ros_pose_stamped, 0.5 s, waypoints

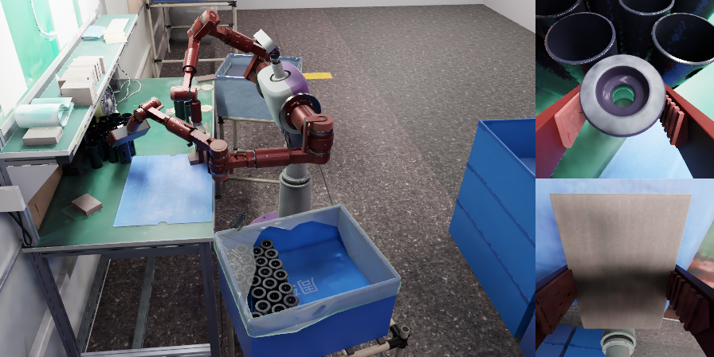R 451 -21 24, 0 0 -100, 1 -100 0, 61. L 768 -109 93, 31 -62 -72, -89 -45 0, 51. Base. Camera 690 1764 1119, -24 -79 -56, -96 30 0
right_pose: {position: {x: 0.4507, y: -0.0209, z: 0.0238}, orientation: {x: 1.000, y: 0.005, z: 0.001, w: 0.002}}
right_gripper: {position: 0.0614}
left_pose: {position: {x: 0.7681, y: -0.1091, z: 0.0933}, orientation: {x: 0.789, y: -0.486, z: 0.318, w: 0.198}}
left_gripper: {position: 0.0507}
base: {forward: 0.0000, left: 0.0000, turn_left: 0.000}

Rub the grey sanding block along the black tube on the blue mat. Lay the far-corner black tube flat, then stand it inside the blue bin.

right_pose: {position: {x: 0.4497, y: -0.0207, z: 0.0276}, orientation: {x: 1.000, y: 0.005, z: 0.001, w: 0.002}}
right_gripper: {position: 0.0453}
left_pose: {position: {x: 0.7658, y: -0.1077, z: 0.1068}, orientation: {x: 0.792, y: -0.485, z: 0.314, w: 0.197}}
left_gripper: {position: 0.0341}
base: {forward: -0.0001, left: 0.0001, turn_left: 0.000}
